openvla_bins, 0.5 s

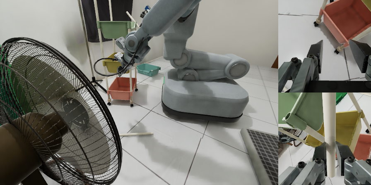R 6 -613 1122, -58 76 -30, -33 11 94, 15. L -109 -114 759, -34 31 89, 66 -60 45, 40. Camera 657, 0 -87 -50

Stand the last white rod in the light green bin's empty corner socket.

89 79 55 98 68 157 0 172 227 132 97 113 76 101
